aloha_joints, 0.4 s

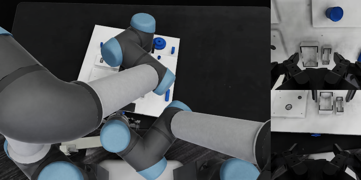R joints -131 -85 143 -163 -107 57, 219 95 74, 39 0 -92, -16 -99 -7, 85. L joints -224 -75 120 -117 -101 -30, 353 29 57, -35 7 -93, -21 -98 1, 84. Camera -11 56 971, 36 -2 -93, -3 -100 1
[-3.910, -1.315, 2.093, -2.037, -1.768, -0.528, 0.99, -2.287, -1.486, 2.495, -2.852, -1.871, 0.987, 1.00]

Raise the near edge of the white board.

[-3.884, -1.372, 1.959, -1.844, -1.759, -0.503, 0.99, -2.287, -1.486, 2.495, -2.852, -1.871, 0.987, 1.00]
